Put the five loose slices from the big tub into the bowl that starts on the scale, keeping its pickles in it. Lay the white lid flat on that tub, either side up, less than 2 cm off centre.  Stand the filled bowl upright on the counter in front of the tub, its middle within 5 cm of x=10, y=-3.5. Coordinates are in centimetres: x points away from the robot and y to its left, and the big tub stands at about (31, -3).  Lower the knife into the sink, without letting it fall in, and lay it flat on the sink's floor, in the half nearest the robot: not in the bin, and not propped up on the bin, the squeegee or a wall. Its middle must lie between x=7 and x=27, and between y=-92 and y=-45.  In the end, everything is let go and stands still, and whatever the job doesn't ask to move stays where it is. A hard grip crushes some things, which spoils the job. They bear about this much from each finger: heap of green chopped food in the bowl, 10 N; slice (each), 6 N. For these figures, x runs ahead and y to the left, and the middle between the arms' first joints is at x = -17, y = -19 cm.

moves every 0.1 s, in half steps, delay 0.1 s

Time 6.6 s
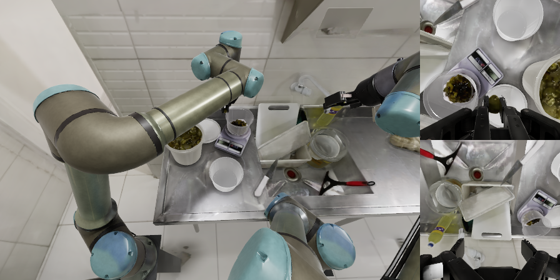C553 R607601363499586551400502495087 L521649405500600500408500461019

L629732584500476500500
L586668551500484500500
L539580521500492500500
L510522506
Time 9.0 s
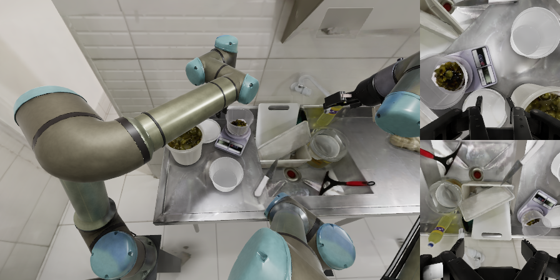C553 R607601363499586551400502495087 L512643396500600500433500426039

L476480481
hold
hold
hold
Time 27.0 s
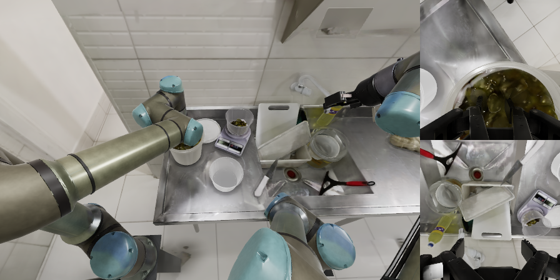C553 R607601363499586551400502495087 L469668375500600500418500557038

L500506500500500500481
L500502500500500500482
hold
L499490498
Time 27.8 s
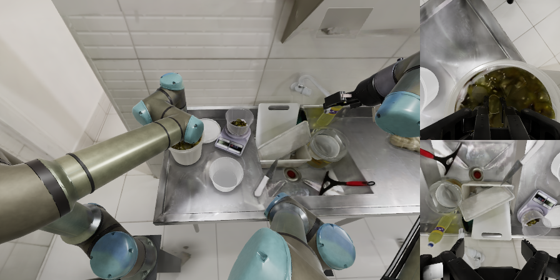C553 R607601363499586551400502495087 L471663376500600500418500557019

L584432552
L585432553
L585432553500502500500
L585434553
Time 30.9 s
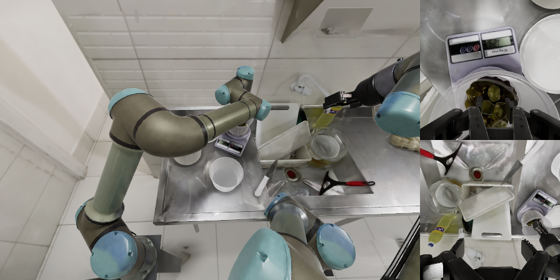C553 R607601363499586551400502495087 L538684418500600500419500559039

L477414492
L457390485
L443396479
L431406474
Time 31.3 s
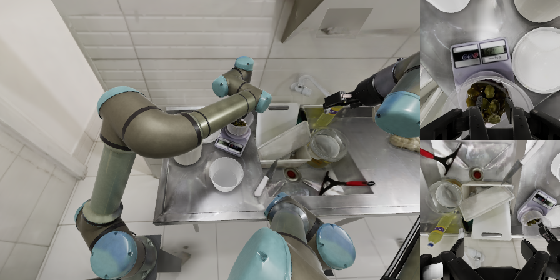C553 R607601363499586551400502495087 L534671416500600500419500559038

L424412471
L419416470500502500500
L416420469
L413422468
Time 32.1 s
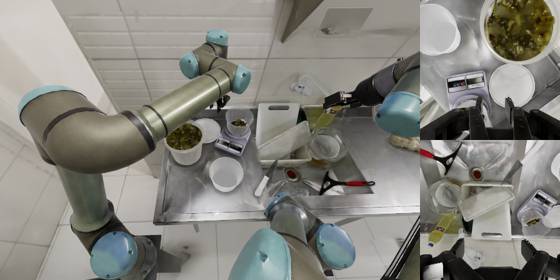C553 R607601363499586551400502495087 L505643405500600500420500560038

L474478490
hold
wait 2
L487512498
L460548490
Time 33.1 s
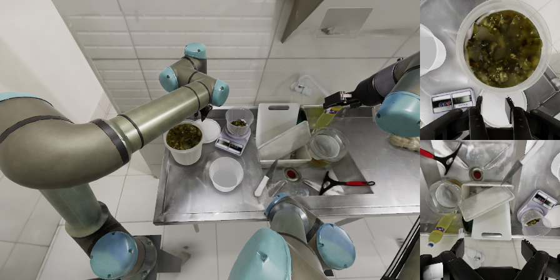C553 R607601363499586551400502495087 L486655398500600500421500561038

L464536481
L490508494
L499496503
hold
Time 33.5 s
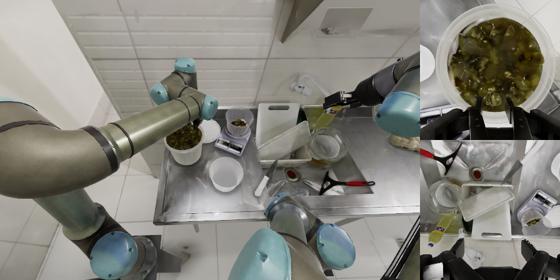C553 R607601363499586551400502495087 L479662395500600500421500561038

hold
hold
hold
L500508500500504500505
L500518500500508500505
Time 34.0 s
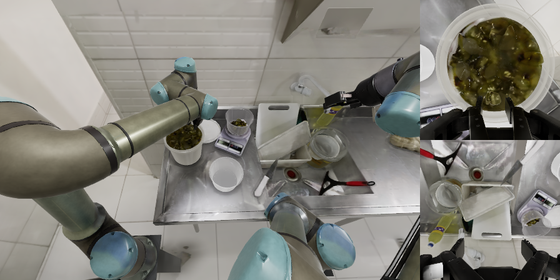C553 R607601363499586551400502495087 L479662395500600500421500561038

L500524500500508500505
L500524500
L500522500
L500522500
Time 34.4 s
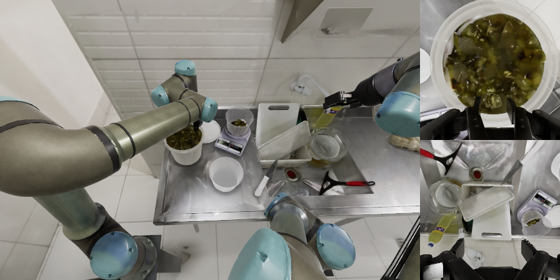C553 R607601363499586551400502495087 L479665395500600500423500564043

L500518500
L500516500
L500510500500500500481
L499506498500500500481
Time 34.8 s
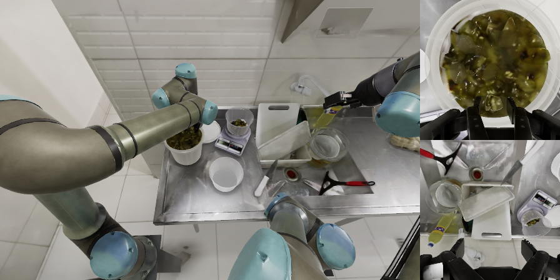C553 R607601363499586551400502495087 L479668395500600500423500564043

L499502498500500500482
hold
L500488500
L500476500
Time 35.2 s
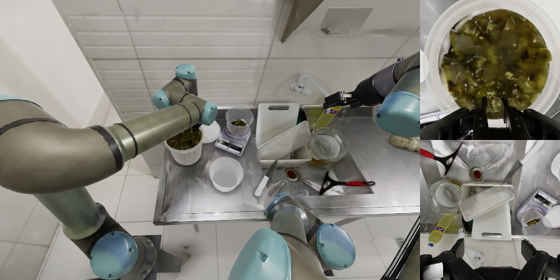C553 R607601363499586551400502495087 L479669395500600500423500564024

L513444507500504500500
L527420512500508500500
L549410523500510500500
L560418526500510500500
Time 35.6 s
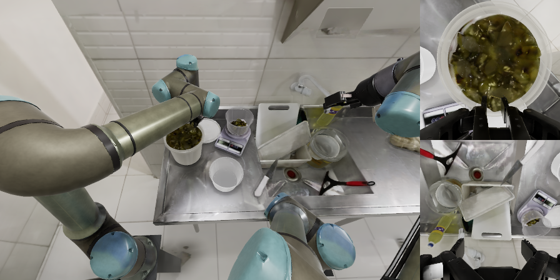C553 R607601363499586551400502495087 L482658397500600500425500566024

L571432533500510500500
L576438533500510500500
L551464522500506500500
L523486508
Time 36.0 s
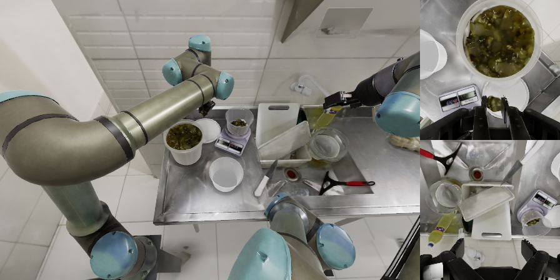C553 R607601363499586551400502495087 L494646402500600500429500571024

hold
hold
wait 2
L515506510
L553526534500502500500
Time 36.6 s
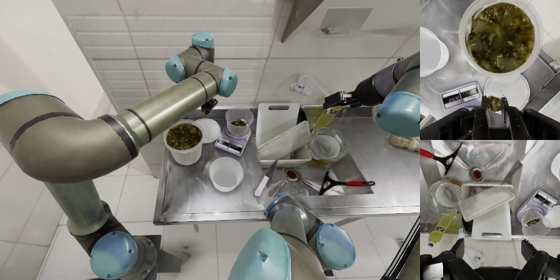C553 R607601363499586551400502495087 L495645403500600500430500571024

L605556565500504500500
L651590585500506500500
L676616590500506500500
L683636581500506500500
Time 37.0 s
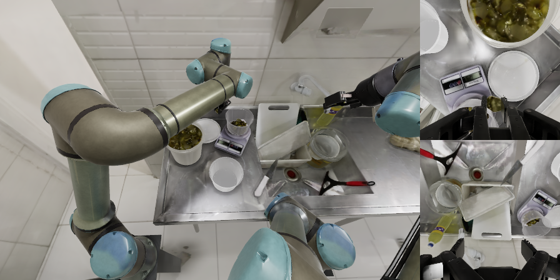C553 R607601363499586551400502495087 L515656414500600500431500573024

L670640566500506500500
L637626545
L588586526
L540540510
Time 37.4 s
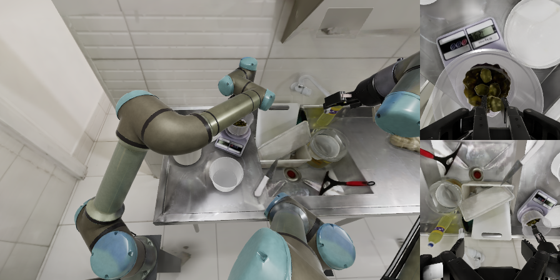C553 R607601363499586551400502495087 L543679425500600500434500575024

L511510503
hold
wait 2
L500500500500502500510
L500500500500502500510
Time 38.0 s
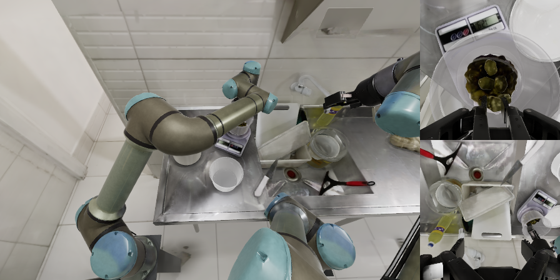C553 R607601363499586551400502495087 L546682426500600500434500575025

L500496500500502500510
L500492500
L506458494503486505500
L513426486506472510500
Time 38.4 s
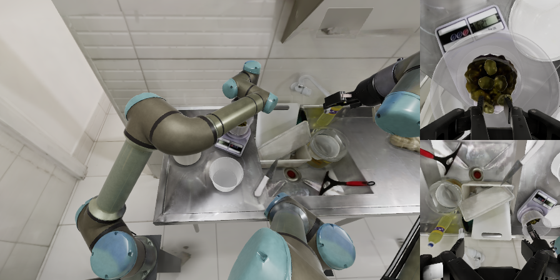C553 R607601363499586551400502495087 L546682426500600500434500575034

L531408469510462513500
L541418459511462512500
L533450468507476508500
L513476486504490503500
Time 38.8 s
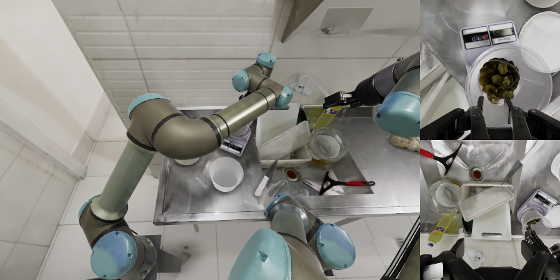C553 R607601363499586551400502495087 L552669421492600505420491559034

L497494499
hold
L498494501
L498494501
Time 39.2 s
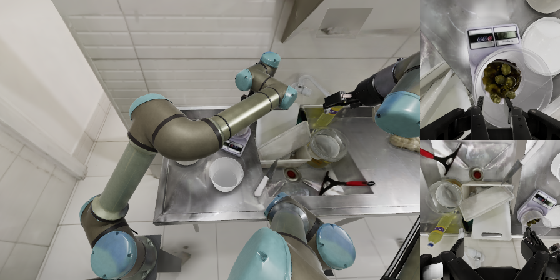C553 R607601363499586551400502495087 L552667420491599505419490557035

L500496500
hold
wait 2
L507502492502494503500
L525510475504482507500
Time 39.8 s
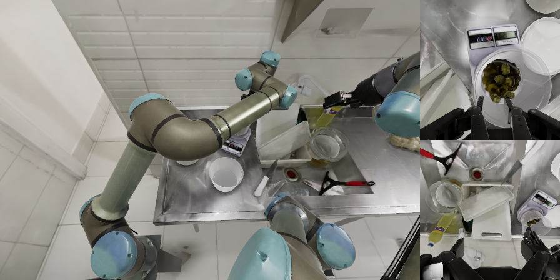C553 R607601363499586551400502495087 L552667420491599505419490557035

L539516460509470511500
L539518462508472510500
L521514479504484507500
L506508494
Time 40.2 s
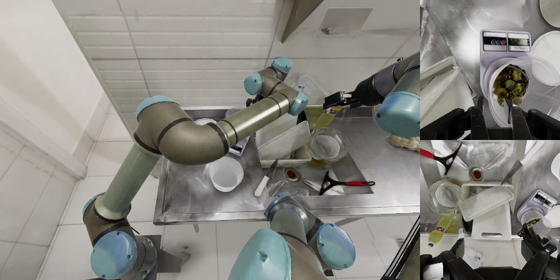C553 R607601363499586551400502495087 L558668414485599508412483544035

L502506499
L500506500
L500506500
L500504500
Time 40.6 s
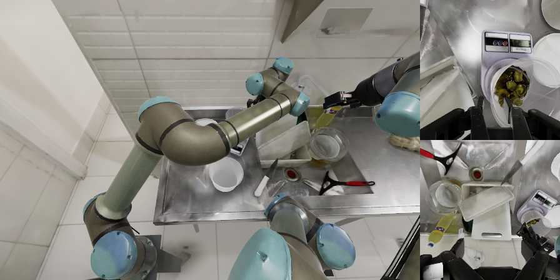C553 R607601363499586551400502495087 L558668414484599507411483543035

hold
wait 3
L497510499
L496520500
L494530501
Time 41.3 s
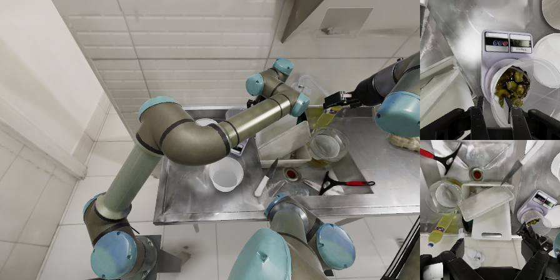C553 R607601363499586551400502495087 L558670413484598507411483543035

L493526504
L493528504
L493528504
L495522503500500500484
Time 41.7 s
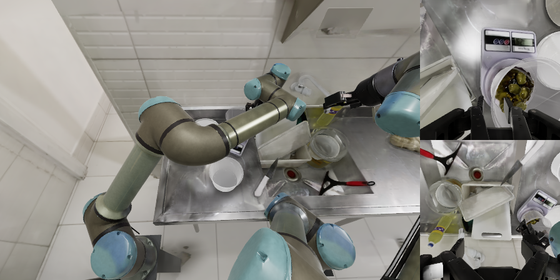C553 R607601363499586551400502495087 L557675414484598507411483543035

L497516502500500500484
L498506501500500500467
L498504501500500500481
L498500501500500500483
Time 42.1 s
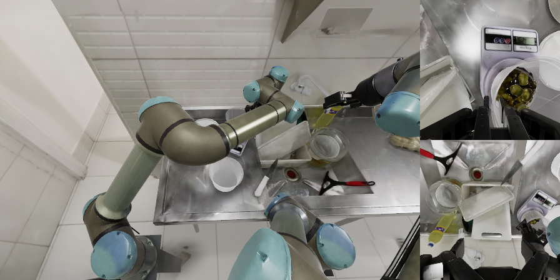C553 R607601363499586551400502495087 L557677414484598507411483543011

hold
L498492501
L498482501
L488460482
L479440466
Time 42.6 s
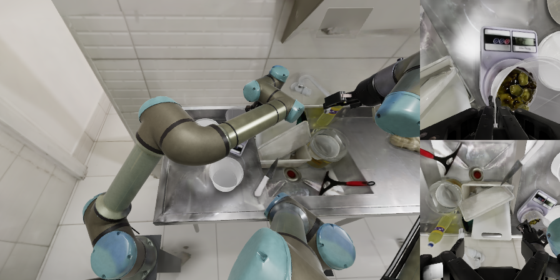C553 R607601363499586551400502495087 L557676414484598507411482543004

L470432446
L471438443
L468442438
L467442441
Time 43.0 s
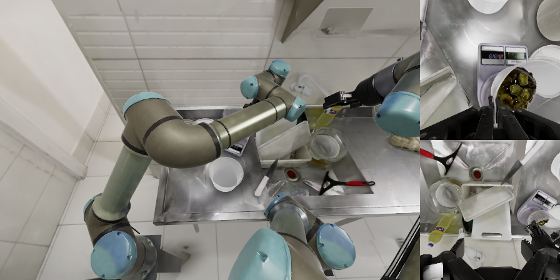C553 R607601363499586551400502495087 L551666405484598507411482543004

L466442439
L466442439
L467442436
L465444437
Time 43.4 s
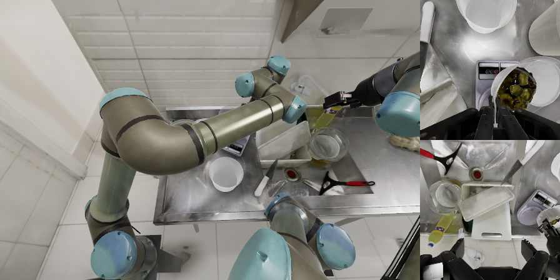C553 R607601363499586551400502495087 L545656394484598507411482543004

L465446437
L465446437
L466446434
L464446435
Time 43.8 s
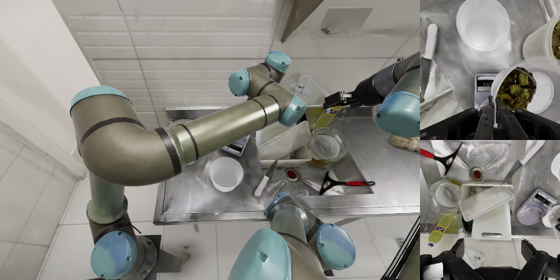C553 R607601363499586551400502495087 L539647383484598507411482543004

L464448435
L465448437
L465448437
L465448437
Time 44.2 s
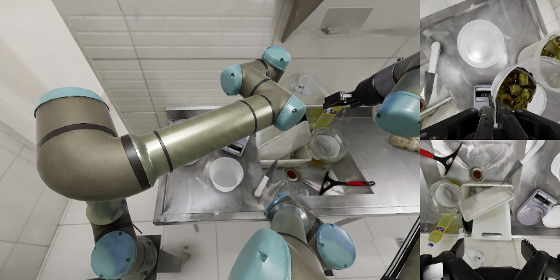C553 R607601363499586551400502495087 L532638372484598507411482543004

L464448435
L464448435
L464448435
L464448435
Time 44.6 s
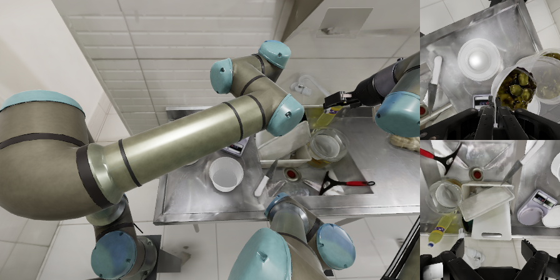C553 R607601363499586551400502495087 L526629361484598507411482543004

L477466458
L489484481
hold
hold
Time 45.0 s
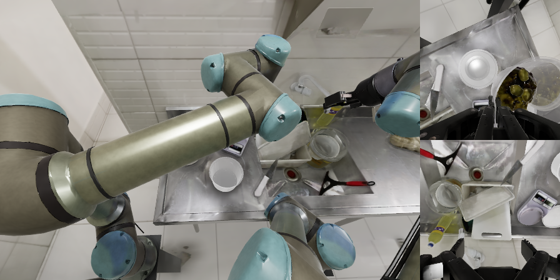C553 R607601363499586551400502495087 L522624354484598507411482543004

hold
hold
L498504497
L490518487
L481540474
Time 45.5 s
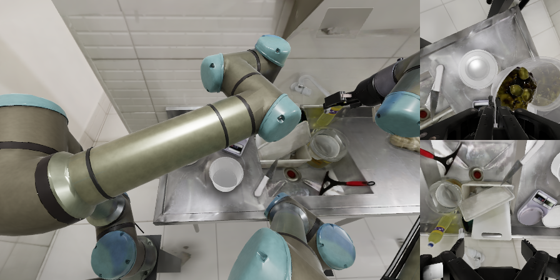C553 R607601363499586551400502495087 L522625354484598507411482543004

L470562459
L459582447
L447596438
L437608432
